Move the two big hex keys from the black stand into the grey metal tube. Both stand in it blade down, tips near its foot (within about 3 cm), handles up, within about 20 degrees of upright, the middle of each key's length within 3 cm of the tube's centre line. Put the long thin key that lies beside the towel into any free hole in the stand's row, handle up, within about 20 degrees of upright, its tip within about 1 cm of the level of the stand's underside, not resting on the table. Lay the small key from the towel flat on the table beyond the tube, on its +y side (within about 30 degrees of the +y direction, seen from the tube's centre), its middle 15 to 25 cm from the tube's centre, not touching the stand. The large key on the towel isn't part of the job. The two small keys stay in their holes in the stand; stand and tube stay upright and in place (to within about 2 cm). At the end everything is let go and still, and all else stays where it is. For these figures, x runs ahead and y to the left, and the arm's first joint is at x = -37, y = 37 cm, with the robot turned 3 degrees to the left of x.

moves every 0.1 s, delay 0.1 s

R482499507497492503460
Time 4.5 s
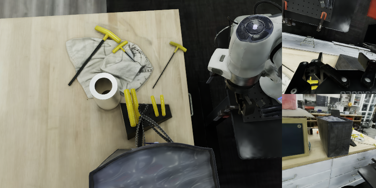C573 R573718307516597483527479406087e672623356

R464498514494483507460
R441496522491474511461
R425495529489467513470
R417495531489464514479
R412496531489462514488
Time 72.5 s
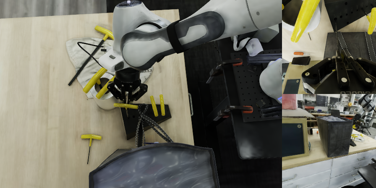C573 R487735305493579439599500489006e598628337

R497501501
R497501501
R498501500
R498501500
R498501500
R498501500
R498501500
R498501500
R498501500
R498501500
R497500500
R498500500
R498499500
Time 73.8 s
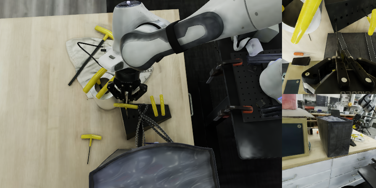C573 R487735306493579439599500489006e597629337

hold
hold
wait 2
R500499499500500499525
R500500499500500499525
R501500500500500499525
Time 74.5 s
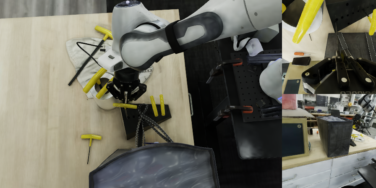C573 R486735306493579439599500489011e597629337

R501500500500500499516
R502492506500500499508
R503484512
R504473522
R508465529
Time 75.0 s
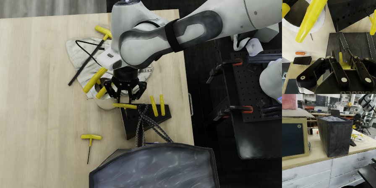C573 R485734307492579439599501489031e597629338

R512457540
R515452547
R517454546501499497500
R517459543502500497500
R516468533502500496500
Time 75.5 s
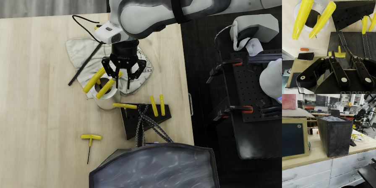C573 R485720321491578438599503489031e601626343

R515477525502500496500
R514486515502500496500
R513493508503500496500
R512497505503500496500
R512497503503500496500
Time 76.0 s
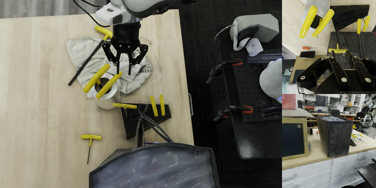C573 R486713328491578438599503489031e603625345

R512497503502500496500
R512497503502500496500
R512497502502500496500
R512497503502500496500
R512497503502500496500
R512497503502500496500
R511497503502500496500
R511497503502500496500
R510497503502500497500
R509497502502500497500
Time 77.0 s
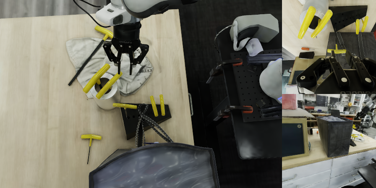C573 R486713328492578438599502490031e603625345

R508496502502500497500
R508496502502500497500
R508496502
R507497502
R507497502
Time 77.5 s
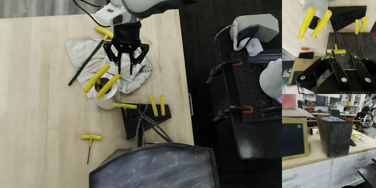C573 R487713329493578438599501490031e603625345

R507497502
R507497502
R508498502
R506497502
R505498501
R504499500
R503500499
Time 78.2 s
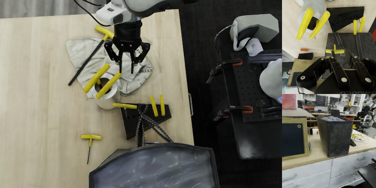C573 R488712329494579439599500490031e604625346

R503500499
R503500499
R503500499
R503500499
R503500499
R503499500
R502499500
R502500500
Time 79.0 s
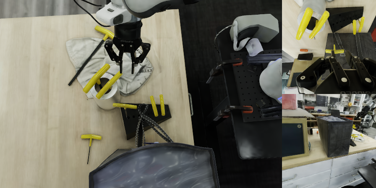C573 R488712329494579439599499490031e604624345

hold
hold
hold
hold
hold
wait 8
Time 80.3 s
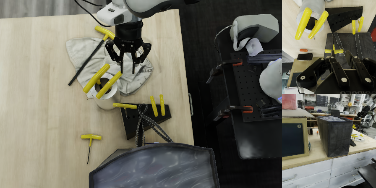C573 R489712329495579439599499490031e605624345

hold
hold
hold
